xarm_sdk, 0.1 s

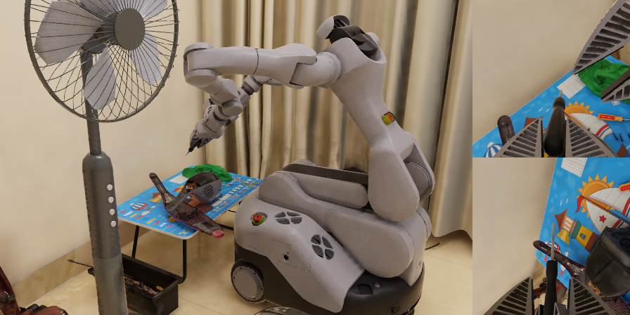R 564 28 265, 42 60 -69, -68 -29 -67, 39. L 548 102 247, 70 -23 -67, -49 -84 -22, 24. Camera -689 1515 875, 56 -76 -34, -81 -59 0
right.set_servo_cartesian([563.8, 27.6, 264.6, -135.7, 16.7, -51.2])
right.set_gripper_position(275)
left.set_servo_cartesian([548.4, 102.3, 246.9, -161.7, -44.9, -43.1])
left.set_gripper_position(170)

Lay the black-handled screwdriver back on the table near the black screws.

right.set_servo_cartesian([566.0, 31.0, 256.2, -135.9, 16.9, -51.7])
right.set_gripper_position(281)
left.set_servo_cartesian([548.5, 102.4, 247.0, -161.8, -44.9, -43.0])
left.set_gripper_position(0)
